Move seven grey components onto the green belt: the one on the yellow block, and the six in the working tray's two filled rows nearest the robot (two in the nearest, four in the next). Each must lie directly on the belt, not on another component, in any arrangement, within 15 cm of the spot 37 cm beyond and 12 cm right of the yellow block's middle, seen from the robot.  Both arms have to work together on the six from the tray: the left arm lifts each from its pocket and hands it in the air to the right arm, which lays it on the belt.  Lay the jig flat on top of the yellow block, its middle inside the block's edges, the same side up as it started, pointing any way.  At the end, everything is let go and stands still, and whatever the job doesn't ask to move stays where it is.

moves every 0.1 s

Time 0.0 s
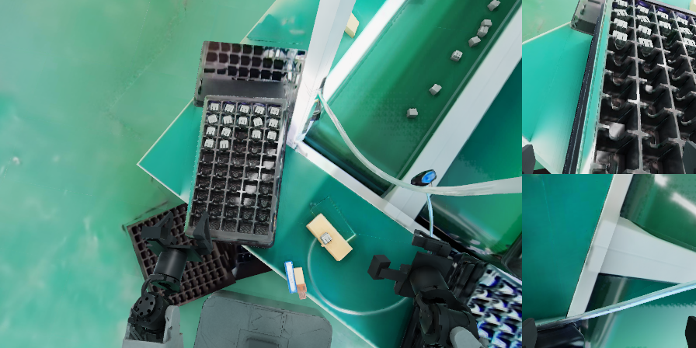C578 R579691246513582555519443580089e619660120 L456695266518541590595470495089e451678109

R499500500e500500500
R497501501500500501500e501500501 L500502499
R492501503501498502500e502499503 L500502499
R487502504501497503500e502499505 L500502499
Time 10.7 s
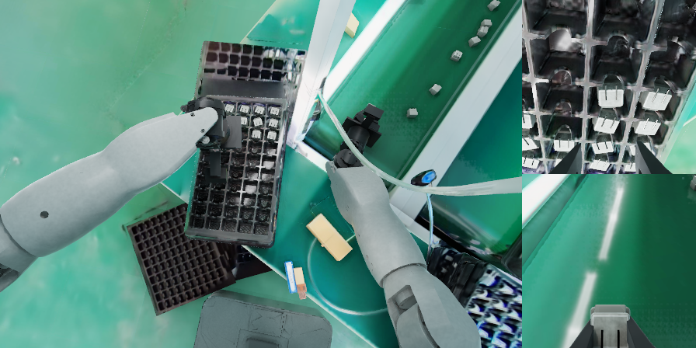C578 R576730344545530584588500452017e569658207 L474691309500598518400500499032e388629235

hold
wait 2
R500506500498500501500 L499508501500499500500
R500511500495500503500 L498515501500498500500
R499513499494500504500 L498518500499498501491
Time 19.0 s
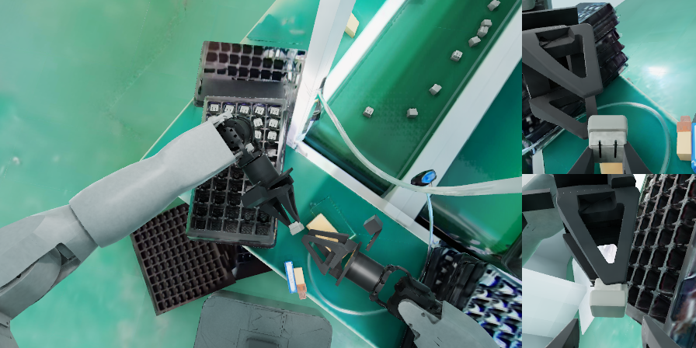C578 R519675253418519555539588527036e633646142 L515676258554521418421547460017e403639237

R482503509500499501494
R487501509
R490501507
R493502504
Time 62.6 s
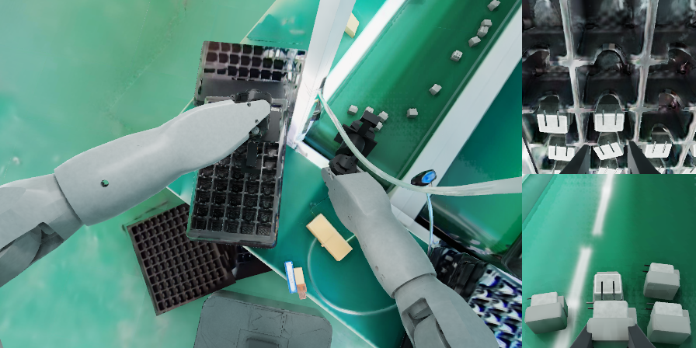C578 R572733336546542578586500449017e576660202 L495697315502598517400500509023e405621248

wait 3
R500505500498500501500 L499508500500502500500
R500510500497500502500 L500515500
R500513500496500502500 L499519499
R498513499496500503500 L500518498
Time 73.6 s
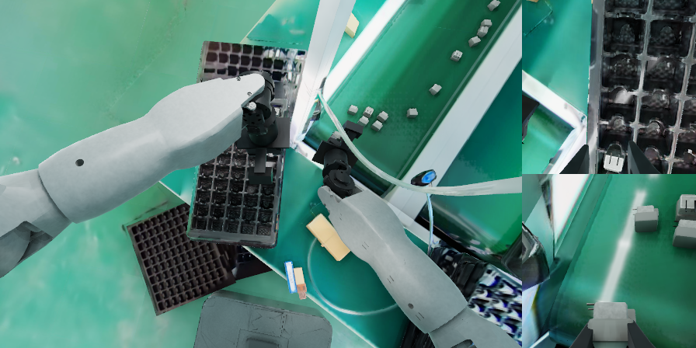C578 R550724323519561577594513467017e593661191 L502684299513598487401513505023e404617249

R530519542509505484500 L503506528518506507500
R526513535510502487500 L504509528517507506500
R523509530509500490500 L507510528517507504500
R514508521506499494500 L504516524513506503500
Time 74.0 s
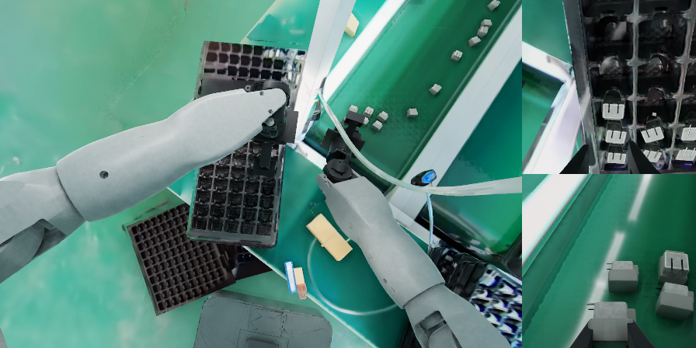C578 R559731335529547583594501466017e582660199 L504687311505599512401503517023e408618250

R511511515503500497500 L502522519509505503500
R504507508 L501524509504503502500
R498502503 L500524499
R497498501 L500519496
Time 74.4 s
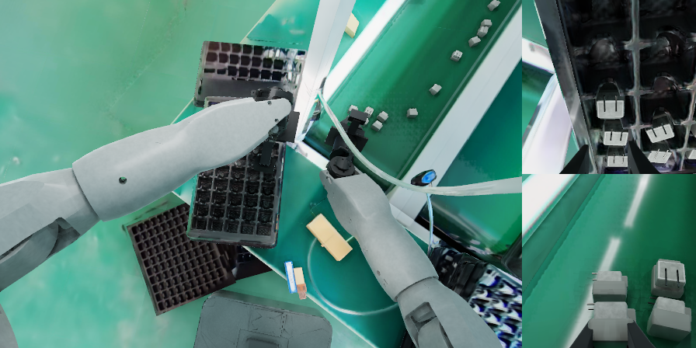C578 R562734338530545584594500466017e578660201 L505695314504598517402501520023e411620250

R499498501 L499513498
R500498501 L499507500
R500498501 L500503499
L500502499
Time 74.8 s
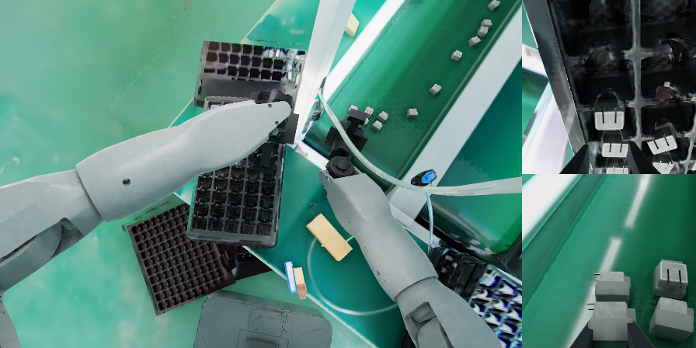C578 R562733338530545584594500466017e578660201 L505697315504598517402501520023e411621250

L499502499
L499502499
L499502499
L499502499
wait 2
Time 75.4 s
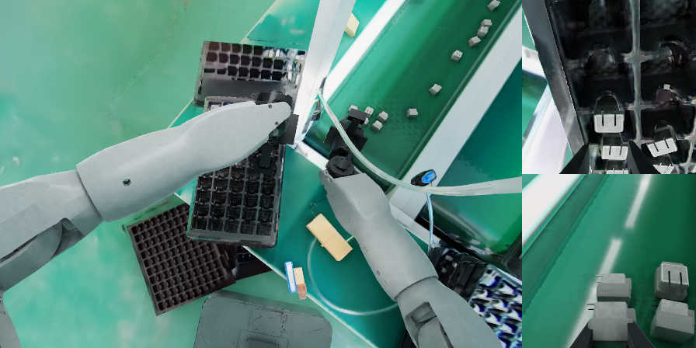C578 R561733338530545584594500466017e578660201 L505697314504598517402500520023e412621250

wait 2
R501505500498500500500 L500507500
R500511500496499501500 L500514501501499500500
R500513500496500502500 L500518500
R500512500496501502500 L501518497
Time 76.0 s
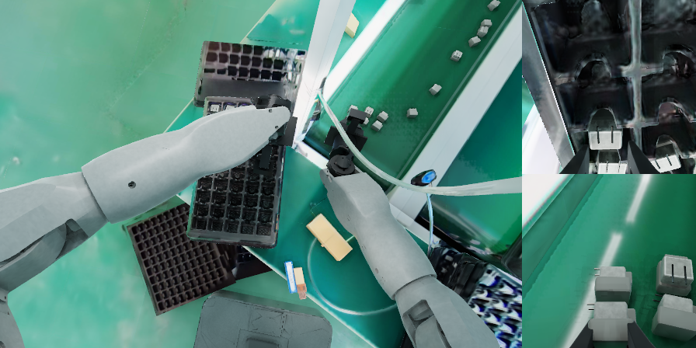C578 R562736338529548583594500467017e577660202 L504702315504598518402500520023e412623249

R499510499497500502500 L501513498
R498507500498500502500 L501508500
R500504500 L500506500499500500495
R501502500 L499505499
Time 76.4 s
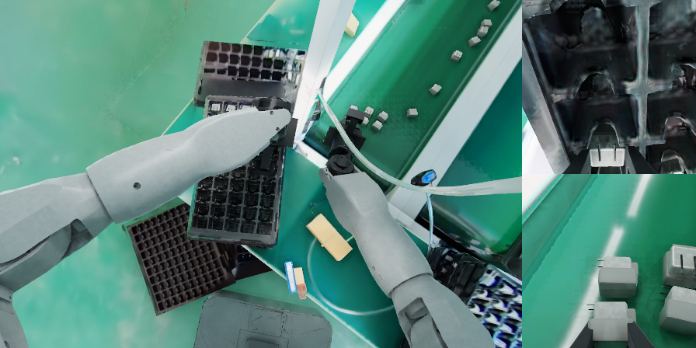C578 R561738339528549582595500467017e575660202 L505704315504598518402500520019e413624249

R501502499 L499504498
R501503499 L500501499
R501502499 L500501499
R500500500500500500500 L500500500
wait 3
R500500500500500500514 L500500500500500500494
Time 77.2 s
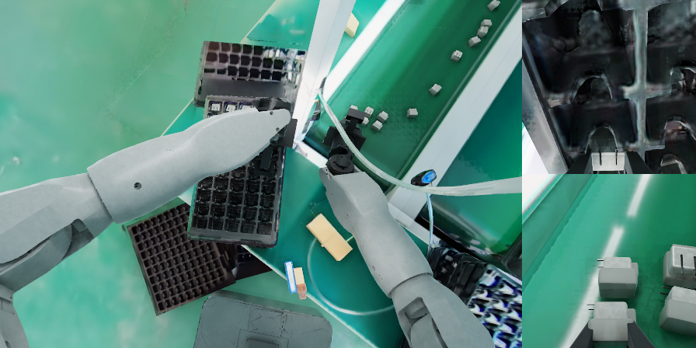C578 R561738339528550582594500467019e575660202 L505705315504598518402500520018e413624249

R500500500500500500514 L500500500500500500494
R500500500500500500510 L500500500500500500491
L500500500500500500494
L500500500500500500494
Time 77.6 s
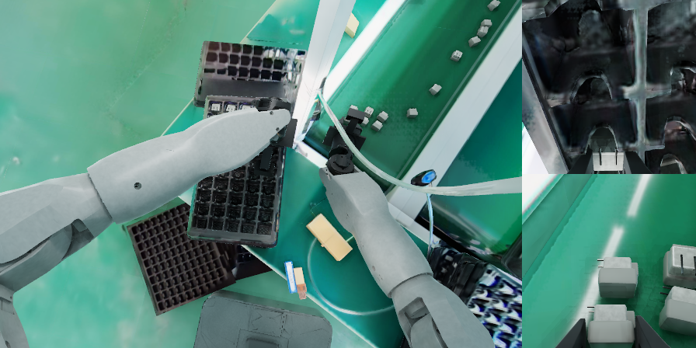C578 R561738339528550582594500467029e575660202 L505705315504598518402500520017e413624249

L500500500500500500504
hold
R501496498 L500497502
R502492496501500500500 L500495504
R501488494503500499500 L501491504
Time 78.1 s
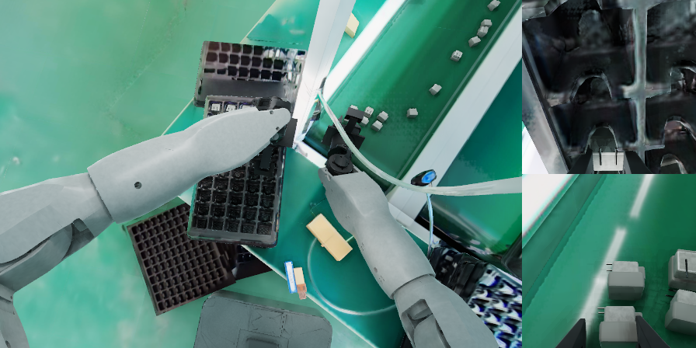C578 R560735338528549583595501468029e577660202 L505705315504598517402500520017e414624249

R504487492503501498500 L501487504
R502485492503501498500 L501483504
R498485492503500499500 L500481505
R486490487498500503500 L500479504
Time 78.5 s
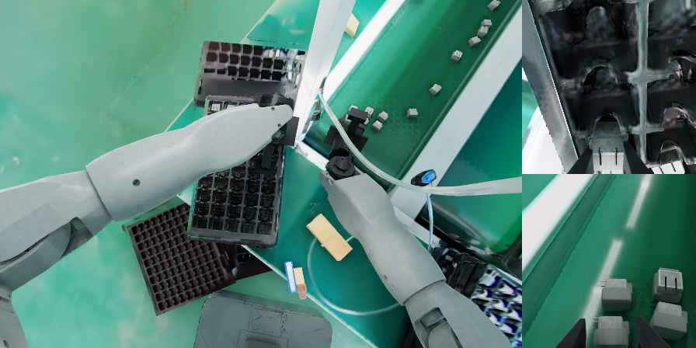C578 R560728336530545584594501466029e583660199 L505701314503599516402500520017e413622250

R477494482492500507500 L500477504
R468490472489498513500 L497472505
R464483464489496516500 L496468505
R469479458491494516500 L496468492496496498500
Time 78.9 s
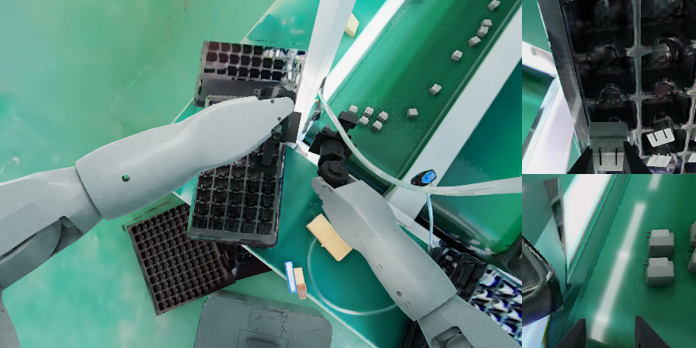C578 R545721325516561578594515469029e591660193 L505693313503599514402500520017e412619251

R475480456492494515500 L495469479490493497500
R479479454493494515500 L495476470485492495500
R478477454494493516500 L493483469483492494500
R478474455495492516515 L494489471481493494500
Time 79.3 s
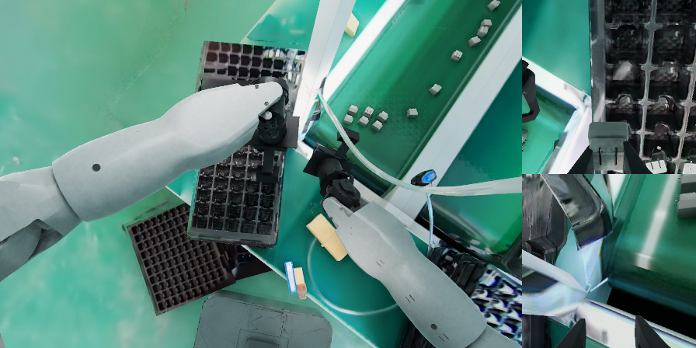C578 R535712308494569572591533476032e602660183 L505684300510599492401511509017e407617250

R479473455496491516515 L494491472481493493500
R482473454498491516508 L498494472481494492500
R484473453498490517500 L496495473481495492500
R487475452499490517500 L497496475481496492500
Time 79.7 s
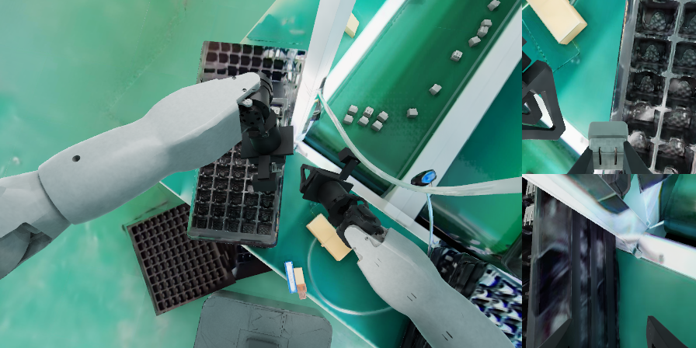C578 R526699291467566567583554487043e613658171 L506681287523591465403523497017e403618248

R489474453501490517500 L499495477481496492500
R491474453502490516500 L500496478481496491500
R492476453502490516500 L501496478481497490500
R496477456504490516500 L501497479481497490500
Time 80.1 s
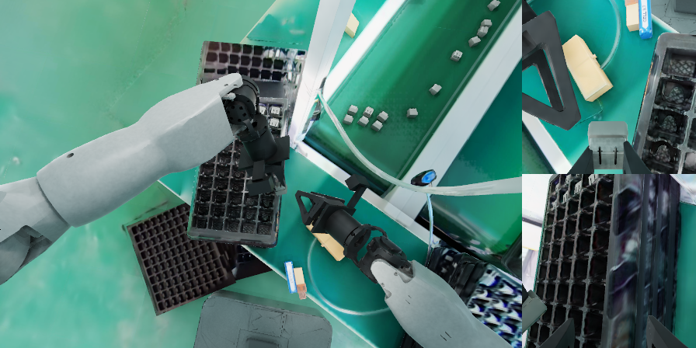C578 R520686274442551563567574502043e623654158 L508679277536573443407534484017e401622246

R498479458505490515500 L501497480481497490500
R502483461506491514500 L503496480481498490500
R503484463506491514500 L504497481481498489500
R505488469506492511500 L506497481482499489500
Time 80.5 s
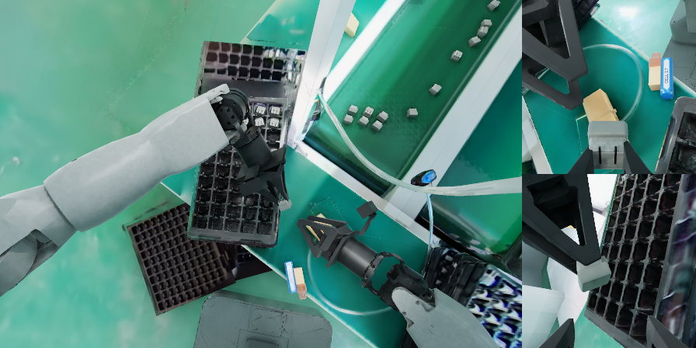C578 R519677259424530558548586519043e631648146 L509677269548548427414541471017e400627243

R507491475506494508500 L507497480483499489500
R506494483505496506500 L510497480486499489500
R504496486504497505500 L511497482488500490500
R503499493502499502500 L509499484491501494500
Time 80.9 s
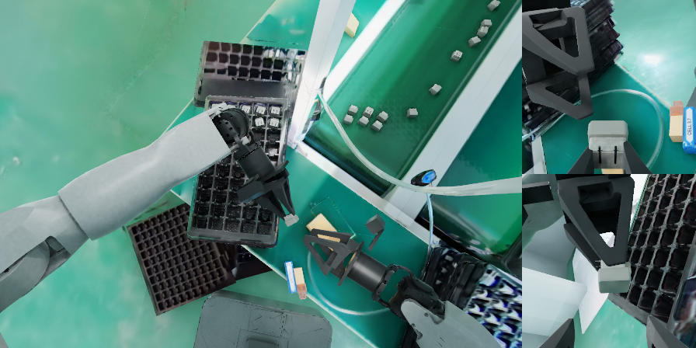C578 R521674253418519554538588527043e634645141 L513676261554526420420546462017e401633240

R502501497 L510499485494500496500
L506498492498500497500
L502497498
L501496502
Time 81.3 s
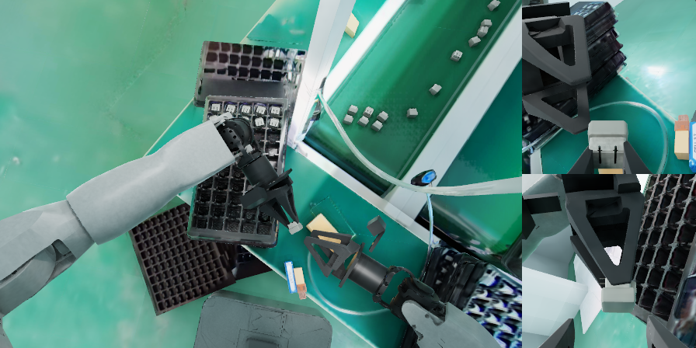C578 R521674252418519554538588527043e634645141 L514677258554521418421547460017e402636239

L501496502
L500497502
L500498501
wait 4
R493502505500500500494
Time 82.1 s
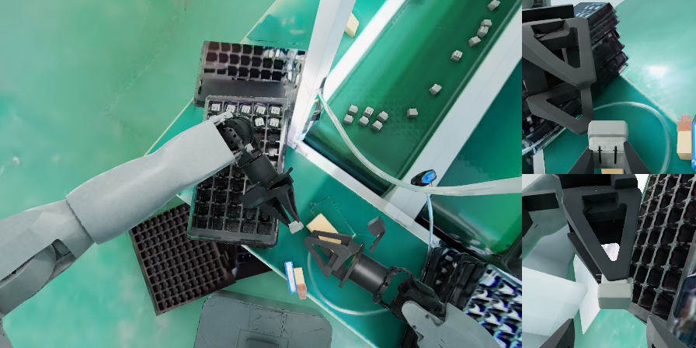C578 R521674252418519555539588527042e634645141 L514676258554521419421547460017e402635239

R486504509500500500494
R481504511500499501490
R480504511500499502494
R485502510
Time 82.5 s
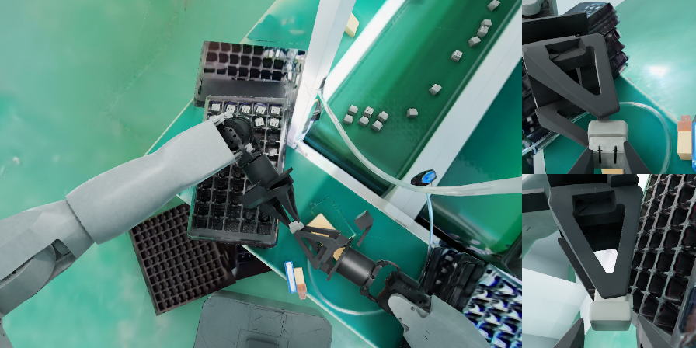C578 R515676256418518555538588527031e630650144 L514676258554521419421547460017e402635239

R489502508
R492502504
R495502503
R497501502500500500494
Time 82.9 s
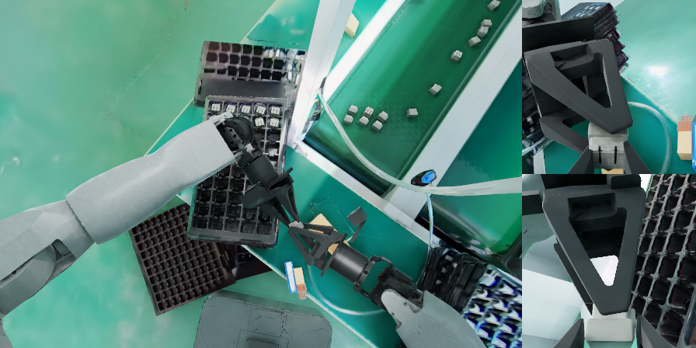C578 R513677257418518555538588527030e628652145 L514676258554521419421547460017e402635239

R498501502500500500494
R498500501500500500488
R499500501500500500488
R498500500500499500489
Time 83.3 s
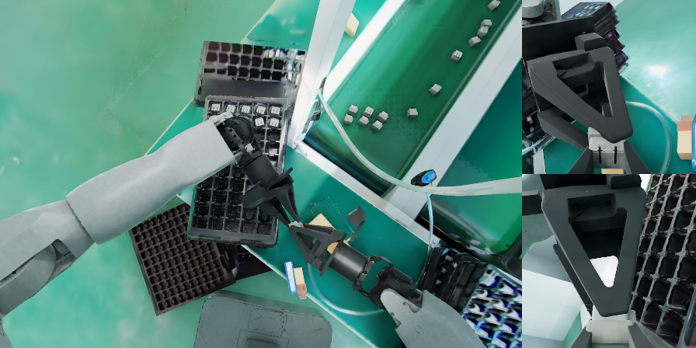C578 R513677257418518555538588527017e628652146 L514676258554521419421547460017e402635239

R498500500499499500490
R499500501500500500494
R499500500500500500494
R499500500500500500494
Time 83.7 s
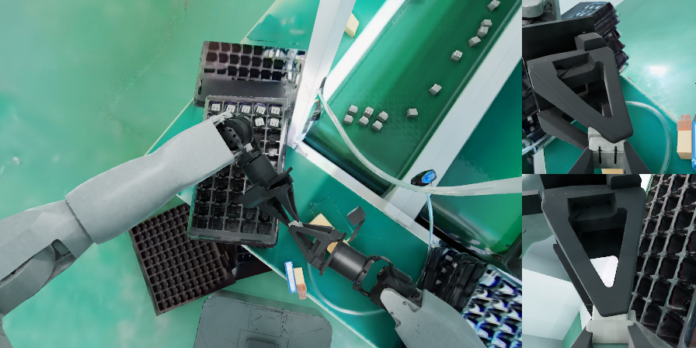C578 R513677257418518555538588527017e627652146 L514676258554521419421547460017e402635239

R499500500499500500504
hold
hold
L500500500500500500515
L500500500500500500515
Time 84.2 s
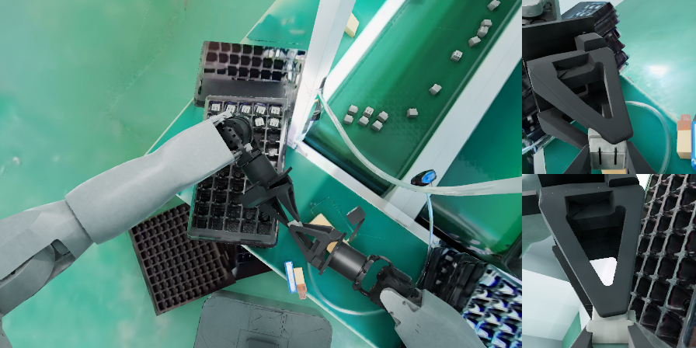C578 R513677258418519555539588527017e627652146 L514676258554521419421547460025e402635239

L500500500500500500510
hold
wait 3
R505503503498502497500 L495499509
R509505507495504493500 L490498518
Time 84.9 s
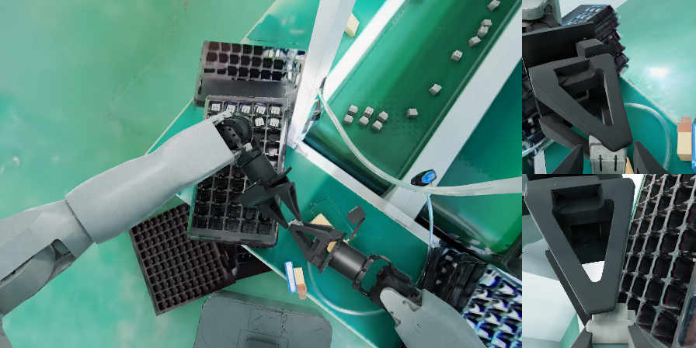C578 R513679258420523556542588523017e627652147 L513676259554520418421547460030e402635239

R511510517492507489500 L480498530503499503500
R509512524492509487500 L473496539507499506500
R509515532493510486500 L465492543512499510500
R506516535493510487500 L459490545516498512500
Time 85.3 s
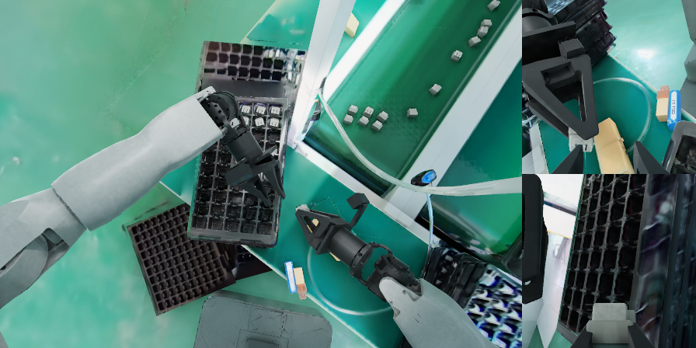C578 R518686268435545561561579506017e625653153 L504675272551534421417544466030e401630242

R509520538493511485500 L455491541517498514500
R510522538494512485500 L457492536516499514500
R511523540496512485500 L464494529514499512500
R513524541497511484500 L472495521512500510500
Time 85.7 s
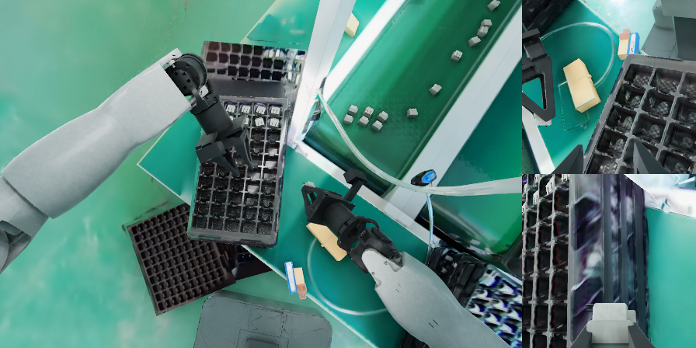C578 R524697282458564564576563487017e617658164 L488673286544559432411536473030e394620243

R516526543497511483500 L480496514508500507500
R518526545499512483500 L485497510506499505500e491481503
R520526545500512483500 L491499505503499503500e494483503
R521528543500511483500e474501535 L495496504
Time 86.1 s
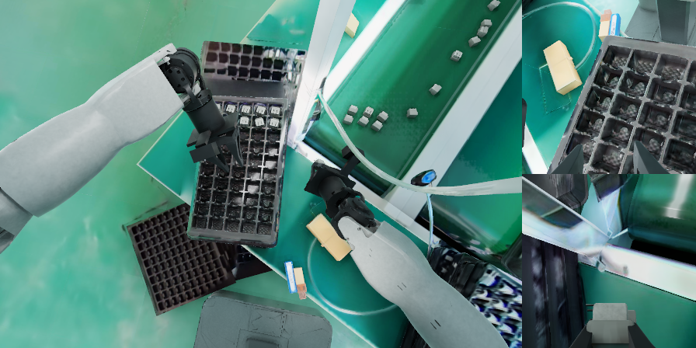C578 R533709299486573567586542472017e607660177 L484674288539566436408531475030e392615244

R524529543502511483500e475499534 L498494505
R528526544503510483500 L498498503
R531525543504510483500 L498500502
R532525541505510482500 Le499491502
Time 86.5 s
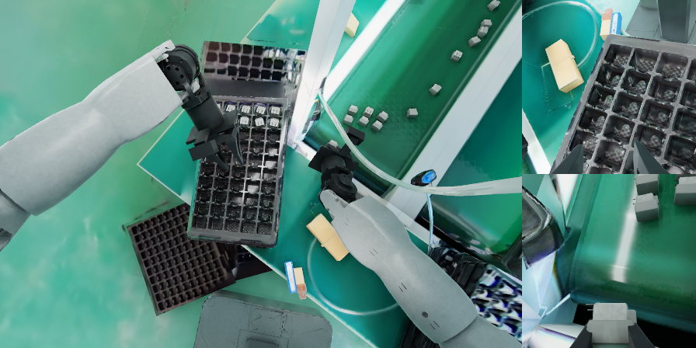C578 R546721315515570570589521460017e596660188 L484673288540566436408531475030e392614244

R534524538506509482500 Le499491503
R535523534507507483500 L499497503
R538515526508505484500 L500498502
R540509519508504486500
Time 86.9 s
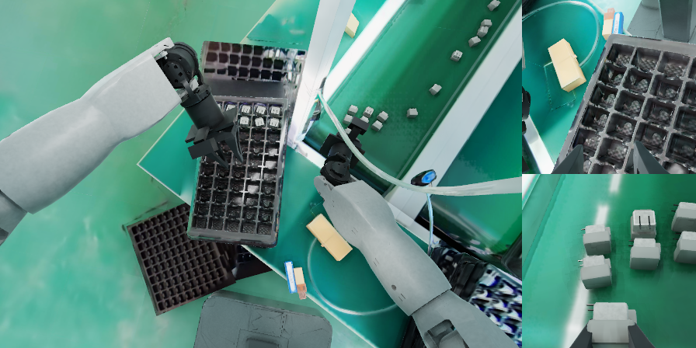C578 R560730327536557574588504453017e586660196 L484672289540566437409532475030e391612244

R532509512506503491500 L500502499
R524511508503502495500
R510512504
R500512502499499500500
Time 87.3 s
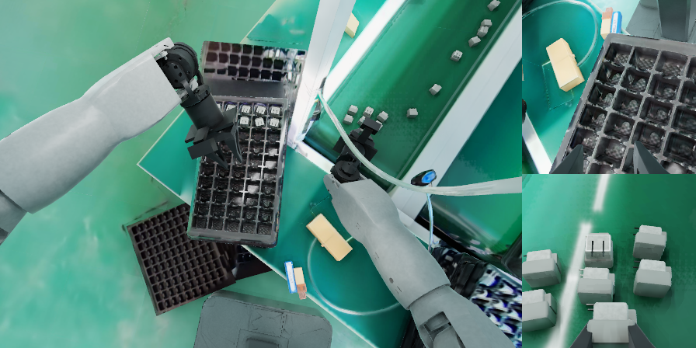C578 R570735329542552574587500450017e584660198 L483672289540566436408531475030e391612245

R494511501
R496511500499499501500
R499509499
R501507499499501501500
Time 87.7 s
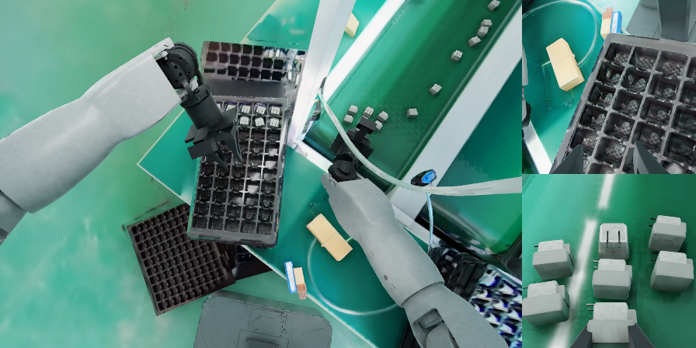C578 R568737330541553575588501452017e582661198 L483672289540566436408531475030e391612245

R501504499499501500514
R499503500499500500514
R498501500500499500510
R497501500
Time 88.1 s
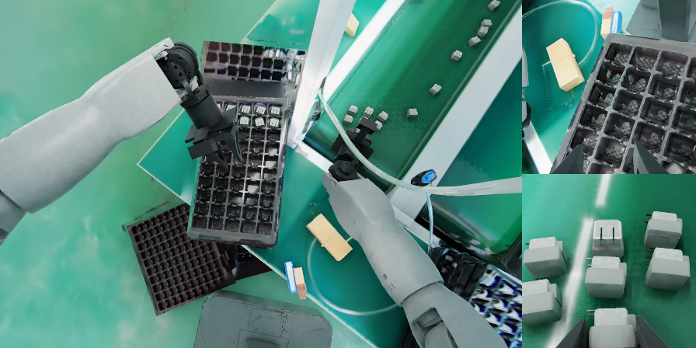C578 R569738330541553574587501451029e581661199 L483672289540566436408531475030e391612245

R498501500
hold
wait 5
R500496498
R501492496
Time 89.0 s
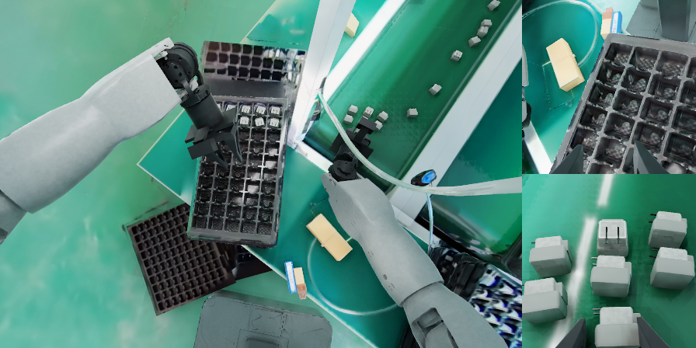C578 R567737330540553575588501452029e582661198 L483672289540566436408531475030e391612245

R500487494502500499500
R504484493
R504483493502501499500
R501483493
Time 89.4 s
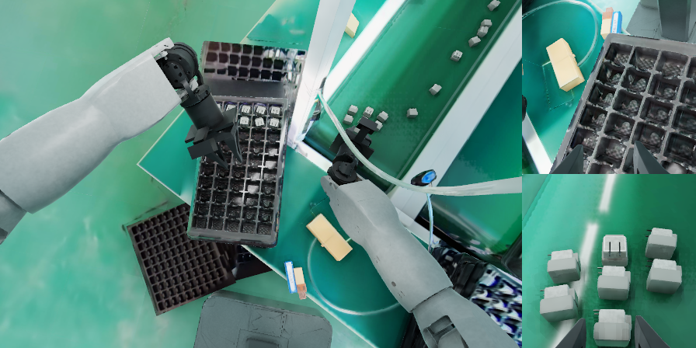C578 R566730328541551575588501452029e587660196 L483672289540566436408531475030e391612245

R489488496500494498500
R478492498499487497500
R474492491497481497500
R475488483495479497500
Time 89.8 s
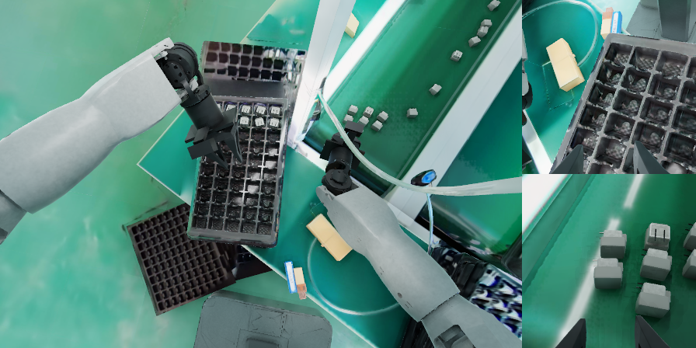C578 R555728324526554580596498471029e593658194 L483672289540566436408531475030e391612245

R482485476495479496500e535491483
R487480475495481496500e536488483
R489480471495481496500
R486481468494479496500
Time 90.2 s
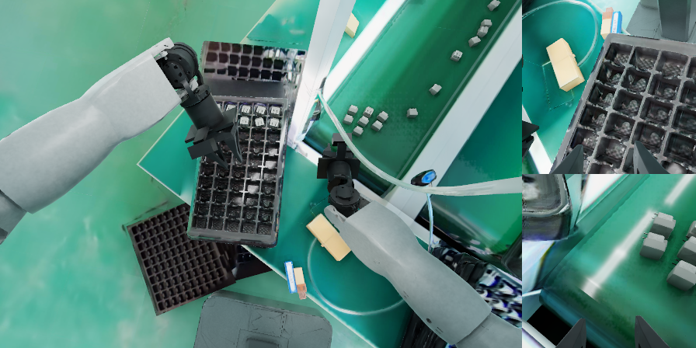C578 R546722312504560580600492501029e606653188 L483672289540566436408531475030e391612245

R487479469494479495500
R491477471495480495500
R492476472496480495500
R493477471497480495500
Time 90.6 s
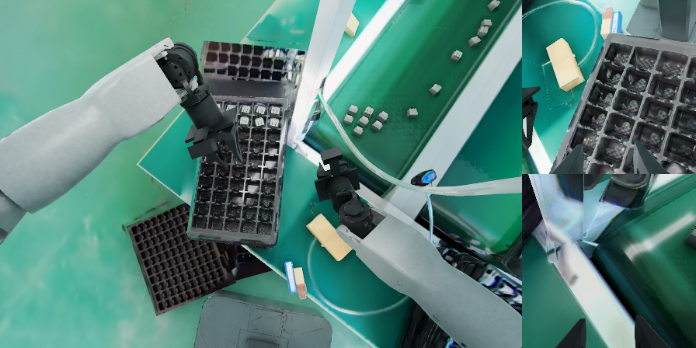C578 R538715299484567573594487532029e618644185 L483672289540566436408531475030e391612245

R494480471497480494500
R495481471497480494500
R495481473497480494500
R496480475497480494500
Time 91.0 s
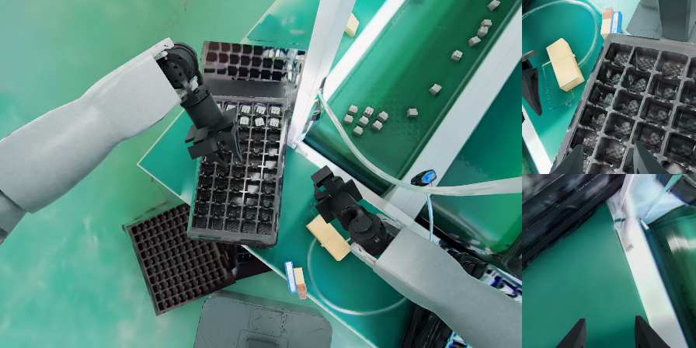C578 R533709286468573561578484560029e627635183 L483672289540566436408531475030e391612245

R497482476498480493539
R497483477499480493539
R497485477499480494525e511486494
R497485478499480494506e509490493
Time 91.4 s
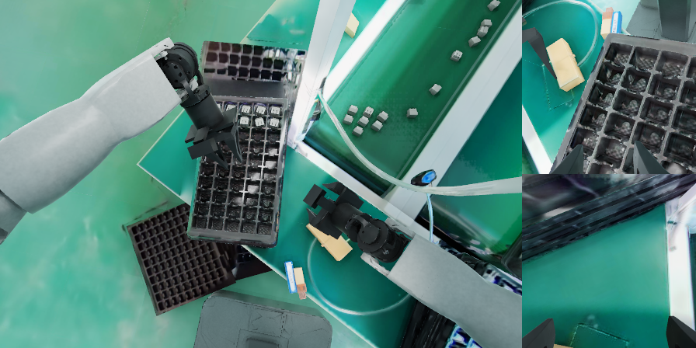C578 R530703276458578547554479582067e632627183 L483672289540566436408531475030e391612245

R498488478499481494500
R497495473498480493500
R497493477499479493500
R498486484501479493500e504494498
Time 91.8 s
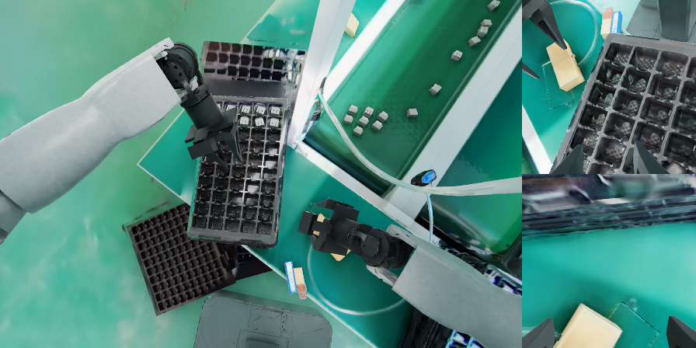C578 R528702263454584530524480595067e634621184 L483672289540566436408531475030e391612245

R498485488503480494500e503499496
R497492483501481495500
R497505471497479493500
R497498479500479493500e500498502
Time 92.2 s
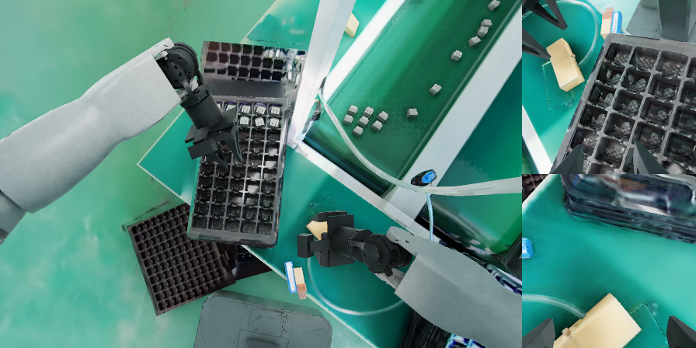C578 R528701254456588515493480598067e635619184 L483672289540566436408531475030e391612245

R497490488503479494500e499502501
R494492488503479495500
R495502478500478494500
R495500481501478494500e496503504
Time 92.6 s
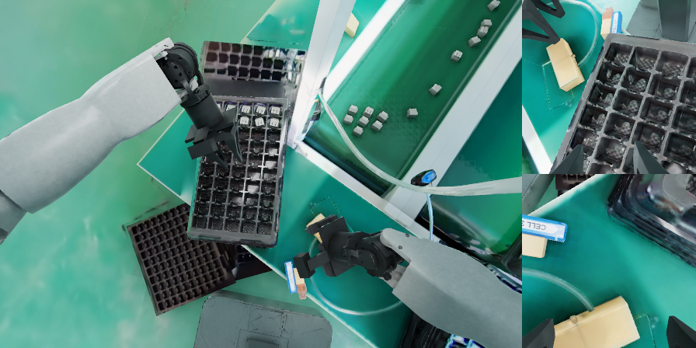C578 R527699248461592504462479590067e634618186 L483672289540566436408531475030e391612245

R495496486502479495500e495508502
R494498487502479495500
R495505480501479494500
R494503481501478494500e493509504
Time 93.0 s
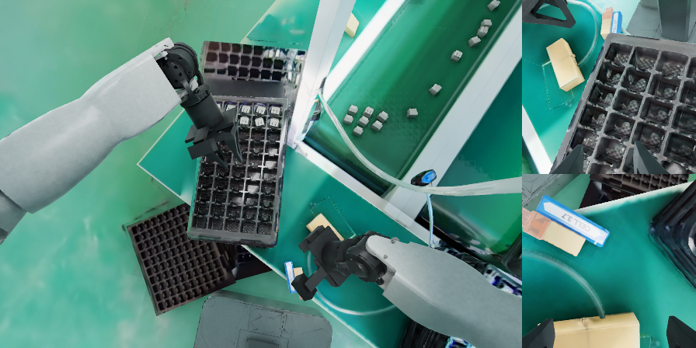C578 R525700241469595495435483574067e632620189 L483672289540566436408531475030e391612245

R494500486502478495500e492514502
R494501489503479496500
R495509481501478495500
R495508481501478494500e491515502
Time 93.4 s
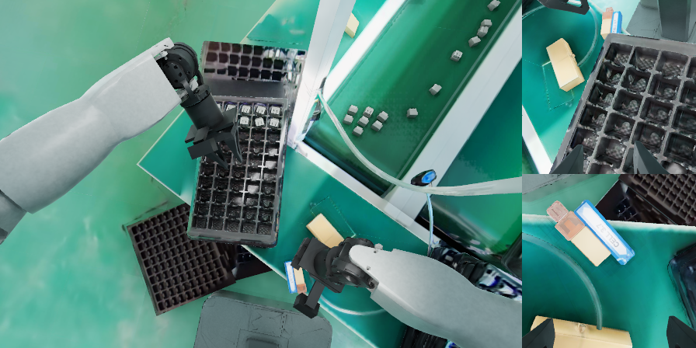C578 R524701235479597489414487550067e629623191 L483672289540566436408531475030e391612245

R494505488503478495500e490519500
R493505490504478496500
R494513481501478495500
R494512483501478495500e489519500
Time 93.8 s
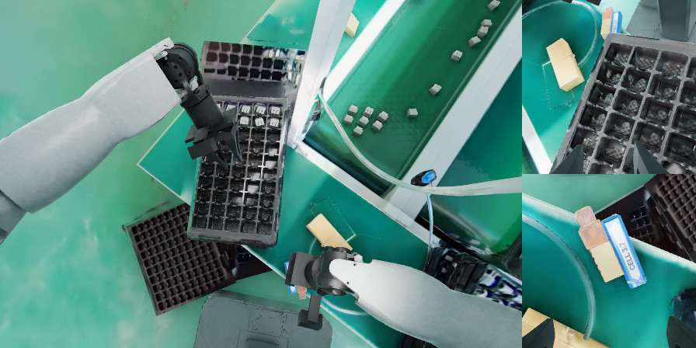C578 R523704231490599489403492521067e625628193 L483672289540566436408531475030e391612245

R493511490503479496500e488523497
R492515489503479496500
R493520483501481496500
R493517489501484497500e489522494
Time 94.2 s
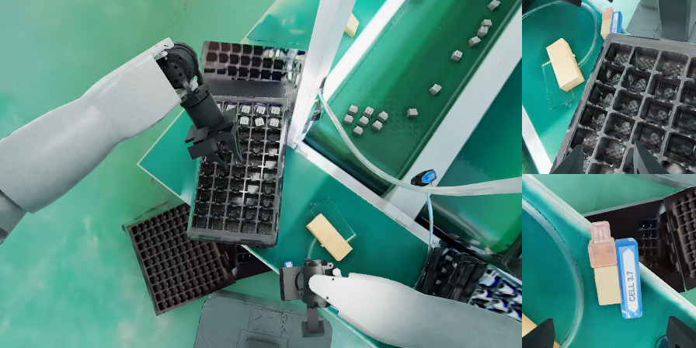C578 R521709227498600491400498493067e621634193 L483672289540566436408531475030e391612245

R495513498502489498500e490524489
R496518495501492499500
R499516490499496499500
R500506495
